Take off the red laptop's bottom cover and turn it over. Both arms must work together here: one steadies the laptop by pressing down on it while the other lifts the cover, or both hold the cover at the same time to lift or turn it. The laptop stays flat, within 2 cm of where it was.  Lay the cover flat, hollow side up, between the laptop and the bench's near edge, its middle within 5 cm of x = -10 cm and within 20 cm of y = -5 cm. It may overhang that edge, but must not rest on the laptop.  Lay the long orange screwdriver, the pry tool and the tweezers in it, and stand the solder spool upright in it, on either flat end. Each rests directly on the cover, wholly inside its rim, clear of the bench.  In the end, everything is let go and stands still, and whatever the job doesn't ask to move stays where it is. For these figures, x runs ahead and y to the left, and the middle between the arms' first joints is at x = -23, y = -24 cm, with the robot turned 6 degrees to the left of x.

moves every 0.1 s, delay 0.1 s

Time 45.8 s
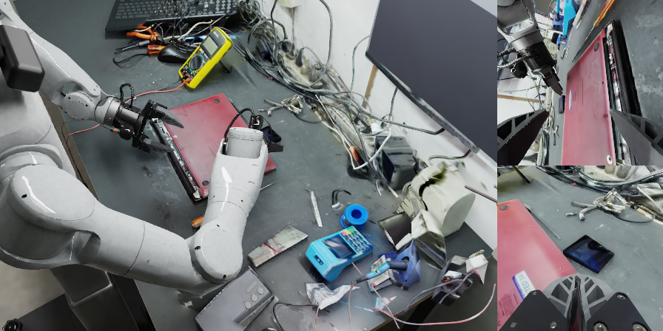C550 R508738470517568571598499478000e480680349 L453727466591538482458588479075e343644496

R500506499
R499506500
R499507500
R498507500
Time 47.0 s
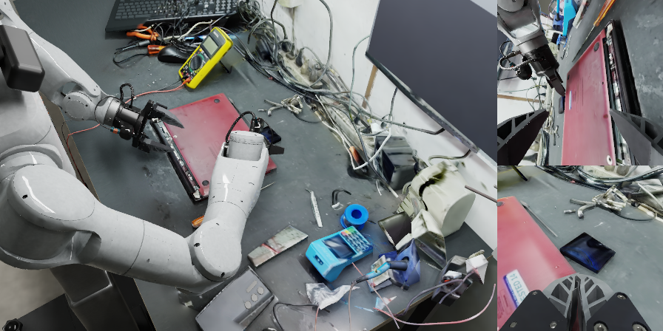C550 R509741471517567572598499478000e479681350 L453727466591538482458588479075e343644496

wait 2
R500503499
R499505498
R499504498
R499504498
R499504498
R499504498
R499504498
R499504498
R499504498
R499503499
R499505498
R499506498
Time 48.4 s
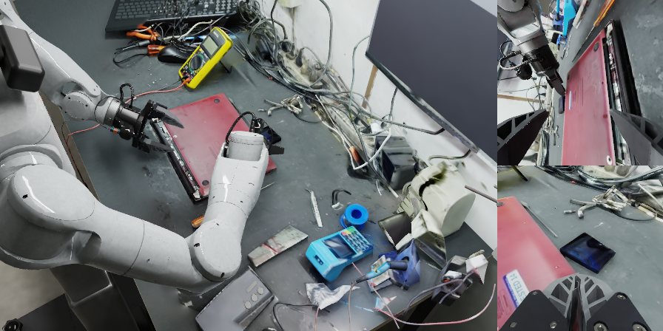C550 R509741471517567573598499478000e479681350 L453727466591538482458588479075e343644496

R499506498
R499505498
R499505498
R499505498
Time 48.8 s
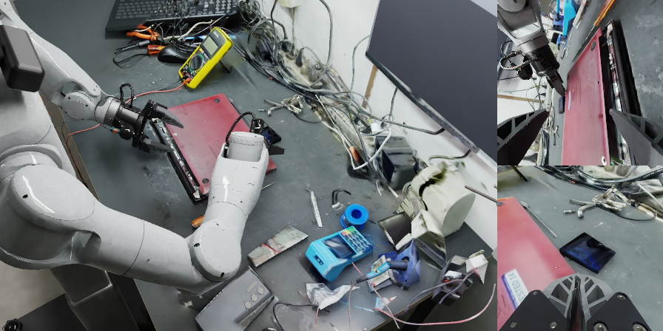C550 R509741471517566573598499478000e479681350 L453727466591538482458588479075e343644496

R498505498
R498505498
R499505498
R499505498
R498505498 L500501501
R498505497 L501502501
R498505497 L501503501
R498505498 L501503501
R498505498 L501503501
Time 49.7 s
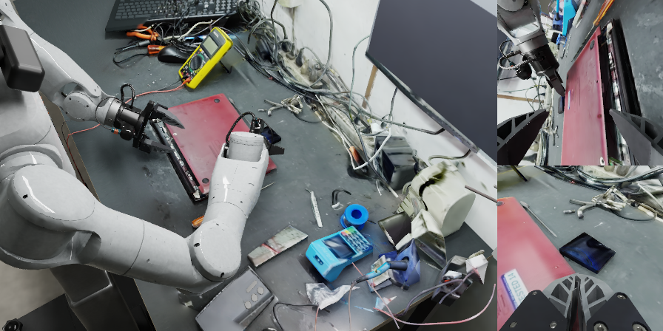C550 R509741471517566573597499478000e479681350 L453728466591538482458588479075e343644496

R498505498 L501502500
R498505498 L501502500
R498505497 L501502501
R498505497 L501503502
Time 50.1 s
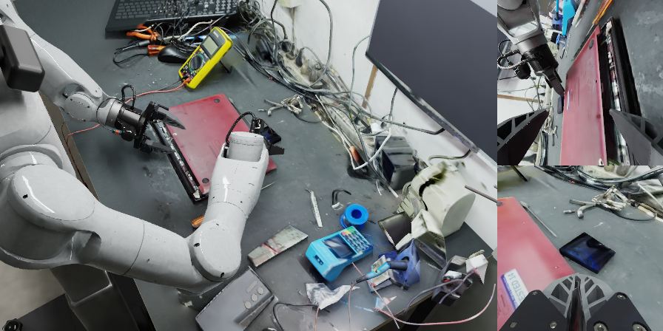C550 R509741471517566573597499478000e479681350 L454728466591538482459588479075e344645497

R498505498 L501503502
R498505498 L502502501
R498505498 L502501501
R498505497 L503501502
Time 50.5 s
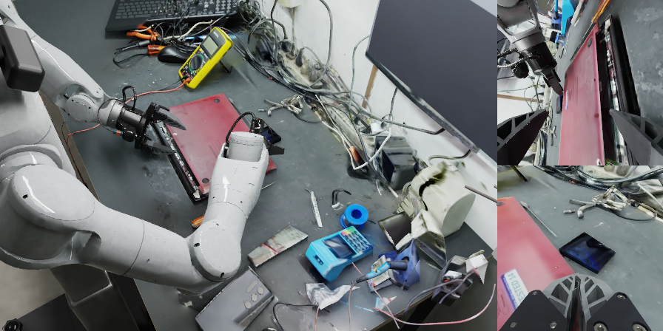C550 R509741471517566573597499478000e479681350 L454730467591538482458588479075e344646497

R498505497 L504500503
R498505498 L504499503
R498505498 L504499503
R498505498 L504499503
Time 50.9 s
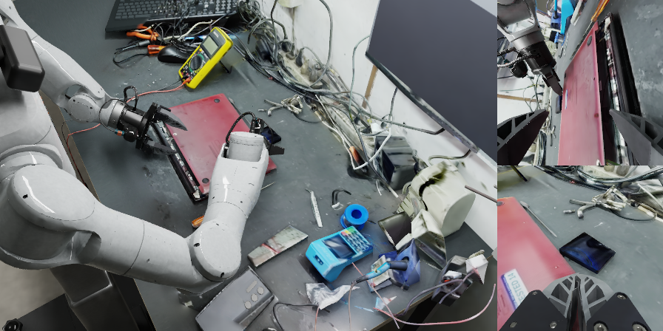C550 R509741471517566573597499478000e479681350 L455730467590539482458588479075e344647497

R498505497 L505499503
R498505497 L505499503
R498505498 L504498503
R498505498 L504498503
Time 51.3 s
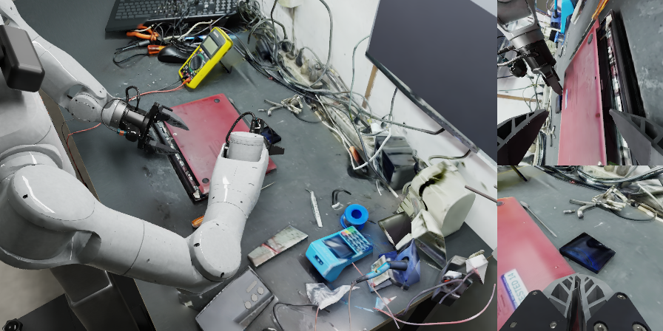C550 R509741471517566573597499478000e479681350 L456730467590539482458588479075e345647497

R498505498 L503498503
R498505497 L504498502
R498505497 L504499503
R498505498 L504498503
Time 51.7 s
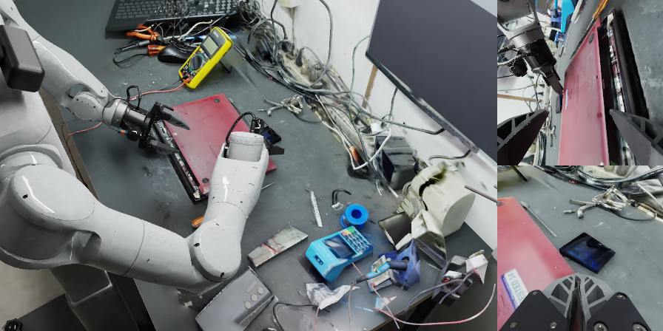C550 R509741471517566573597499478000e479681350 L457730468590539482458588479075e345648497

R498505498 L504498503
R498505498 L505498503
R498505497 L504499503
R498505497 L503498503
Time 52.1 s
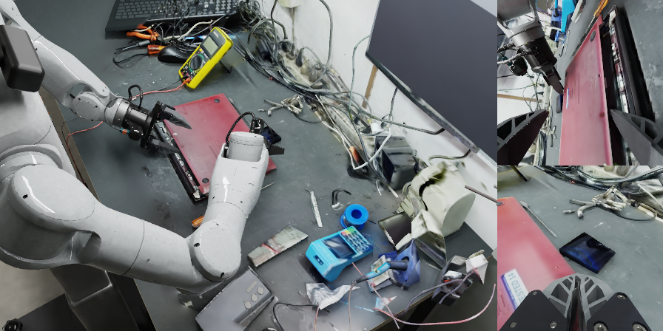C550 R509741471517566573597499478000e479681350 L458730468590539482458588479075e345648497

R498505498 L504498503
R498505498 L505498503
R498505498 L504498503
R498505497 L504498503
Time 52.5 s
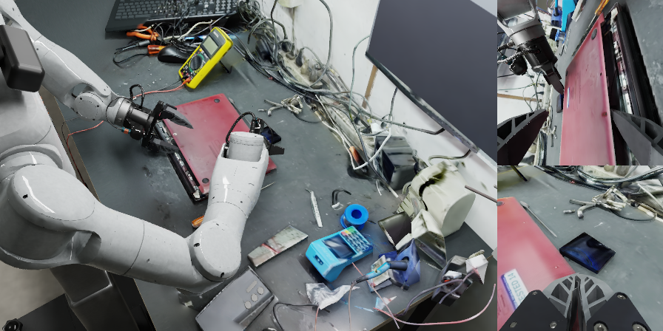C550 R509741471517566573597499478000e479681350 L459730469590539482458588479075e346649497

R498505497 L504498503
R498505498 L503498502
R498505498 L502498501
R498505498 L502498501
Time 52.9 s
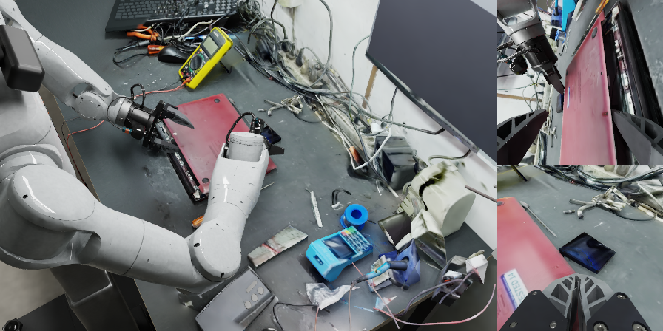C550 R509741471517566573597499478000e479681350 L459730469590539482458588479075e346649497

R498505497 L502498502
R498505497 L501499501
R498505498 L501499501
R498504498
R498504498
R498505498
R498504498
R499501498
R498498498
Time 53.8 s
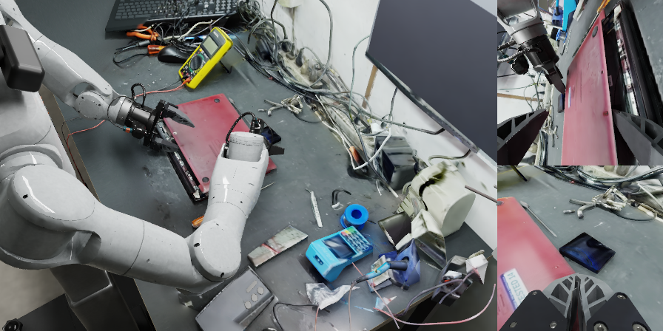C550 R509741471517566573597499478000e479681350 L460730470591538482458588479075e346649497

R498494498
R500489499
R501478500
R502466502
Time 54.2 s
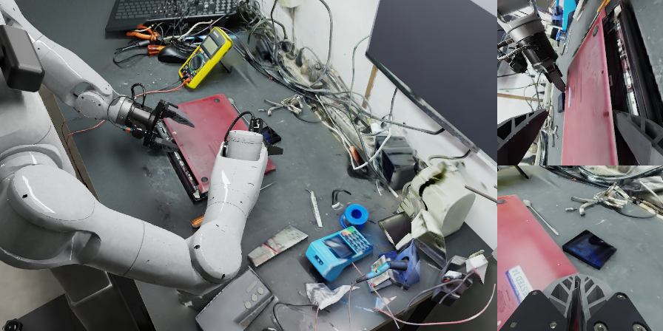C550 R508740470516568571598500478000e479681349 L460730470591538482458588479075e346649497

R503473504
R503487504
R502495502
R502495502
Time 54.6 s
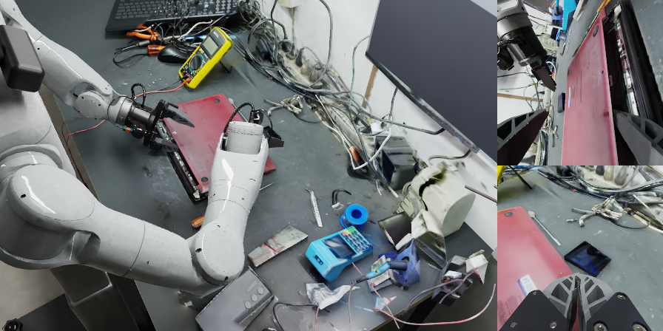C550 R508733470517568572598499478000e481679348 L460730470591538482458588479075e346649497

R502495502
R502495502
R502496501
R501497501
R500498501
hold
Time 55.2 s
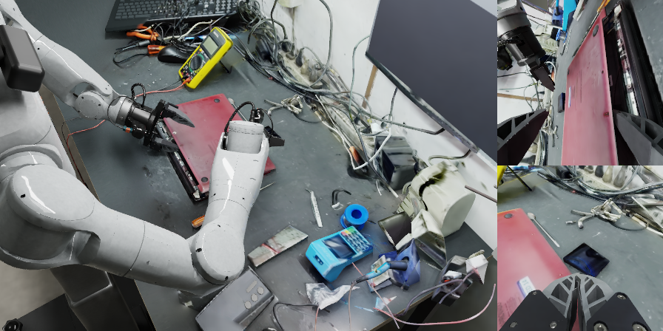C550 R508733470517568572598499478000e481679348 L460730470591538482458588479075e346649497

R498499500501499499500e501499498
R491498497501498497500e502498493
R481498492501497495500e504495486
R469498487502496494500e506492480
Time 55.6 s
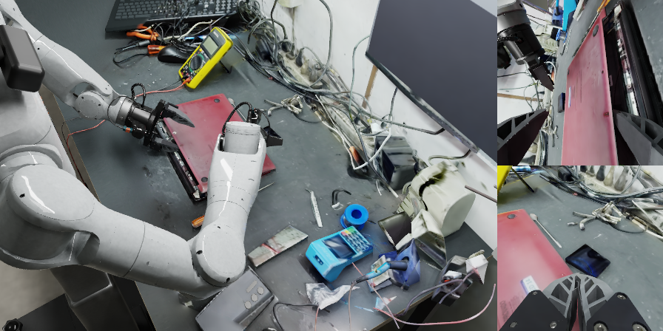C550 R506731470518566573598496479000e481678345 L460730470591538482458588479075e346649497

R459501480501495494500e506490475
R449504472501494496500e505489472
R443505465501495499500e505487470
R441507457499497502500e503486469
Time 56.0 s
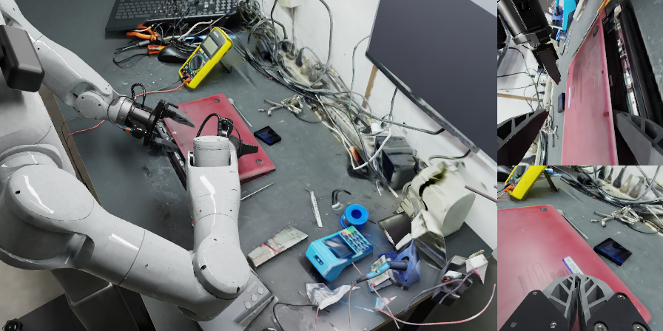C550 R489731461518562576598490484000e483674336 L460730470591538482458588479075e346649497

R442506453498498505500e502486471
R447505454498500506500e500486473
R456503458498501506500e499488477
R465501466498501506500e499491482
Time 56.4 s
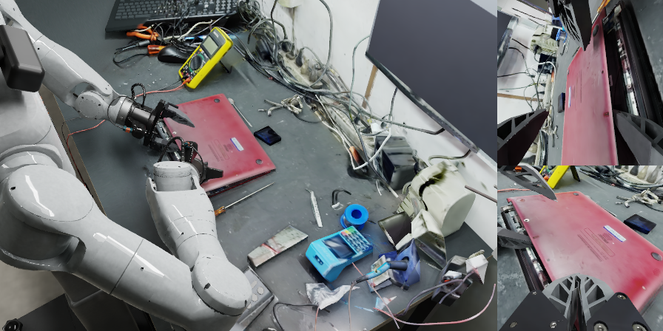C550 R467733443514565575599496485000e484669325 L460730470591538482458588479075e346649497

R479500479498501504500e499494489
R491500492e500498496
R498500498
hold
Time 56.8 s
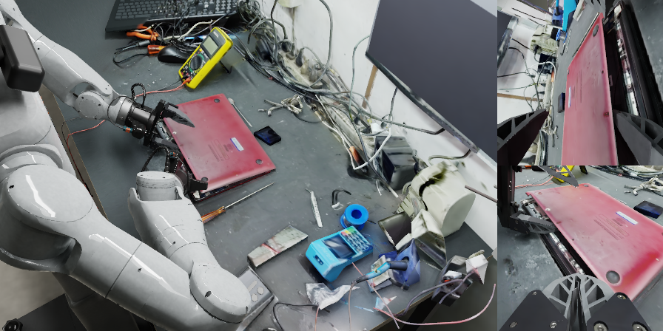C550 R459733436512567574599501484000e483667320 L460730470591538482458588479075e346649497

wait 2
R499506500
R499512500501500499500
R499511499
R497512498
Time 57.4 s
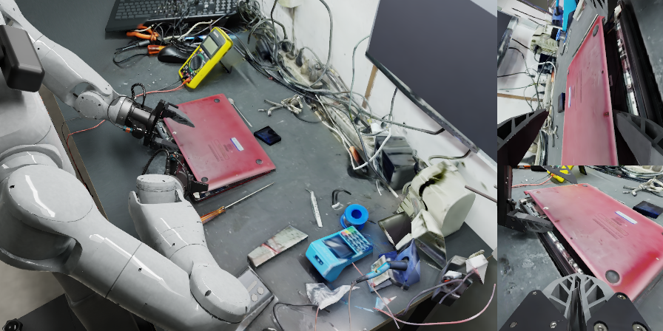C550 R460735436513566574599499483000e483667321 L460730470591538482458588479075e346649497

R499513500
R498514499
R498511499
R498508500
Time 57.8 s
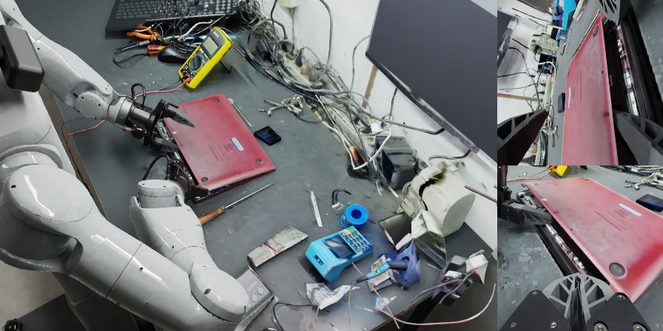C550 R460739436513566574599499483000e483669321 L460730470591538482458588479075e346649497

R499507500
R499506500 L500497500
R498505499 L501494500
R498504499 L501491500500499500489
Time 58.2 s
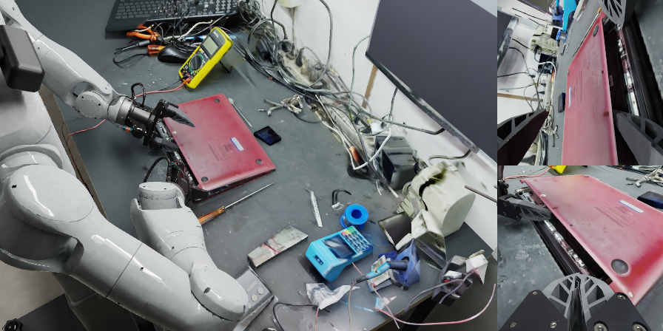C550 R460741436513566574599499483000e482669322 L460729470591538482458588479075e346648497

R498504499 L501490500500499500489
R498504499 L501489500500500500481
R498504499 L501488501500500500486
R498504499 L501492500500500500493
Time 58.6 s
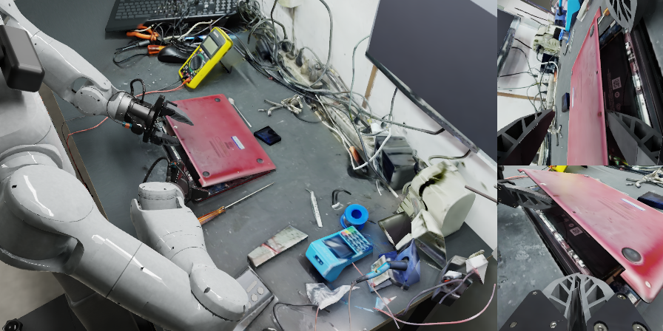C550 R460741436513565575599499483000e482670322 L460725470591539483458588478056e345646497

R498504498 L501493500500501500485
R498504498 L501492501500500500485
R498504498 L502491501500500500492
R498503498 L502493501500500501485
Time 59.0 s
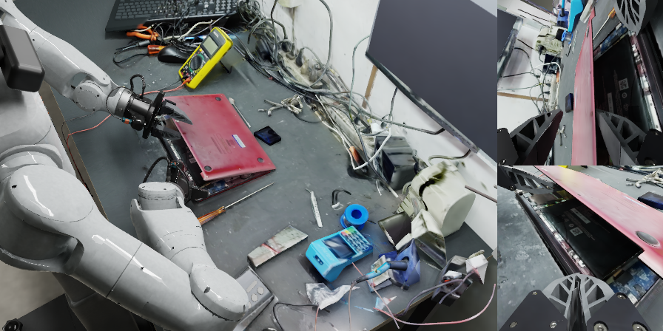C550 R460741437513565575599499483000e482670322 L460722470590539482458588478039e344644497

R498503498 L503493501500500501486
R498504498 L503493501500500500492
R499504498 L502494501
R498503498 L502495501499500501487
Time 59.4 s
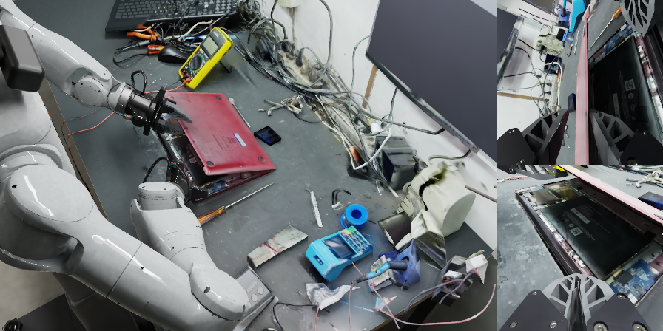C550 R460741437513565575599499483000e482670322 L461720471590540482457588478025e343643497

R498503498 L502496501499500502488
R498504498 L502495501500500501494
R499503499 L502496500500500501487
R499503499 L501496500499500501487
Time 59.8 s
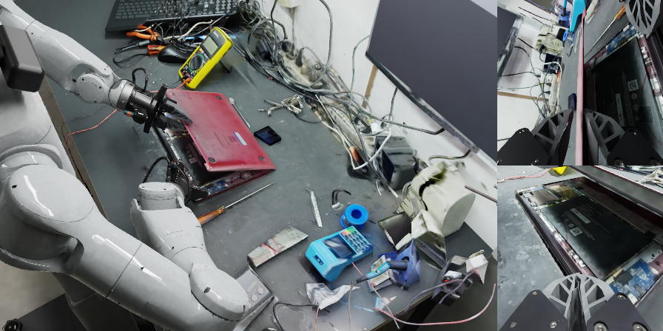C550 R460741437513565575599499483000e482670322 L462718471589541482455586477009e343642497

R498503498 L501496501
R498503498 L500499500
R499503499 L501499500500500502500
R499503499 L501498500
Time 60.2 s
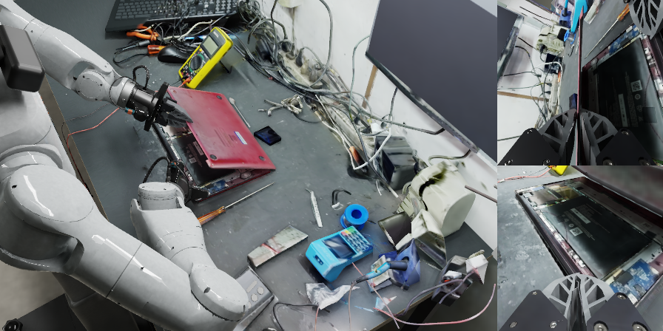C550 R460741437513565575599499483000e482670322 L463717471589542482455586476004e343641497

R498503498 L501498501
R498503498 L500499501499500501497
R499503499 L500499501
R499503499 L501499501
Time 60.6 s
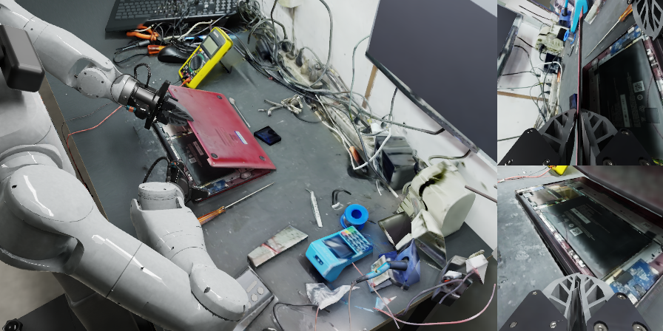C550 R460741437513565575599499483000e482670322 L463716471588543481453585476004e343641497

R498503498 L501498501500500501497
R498503498 L501498501
R499503499
R499503499
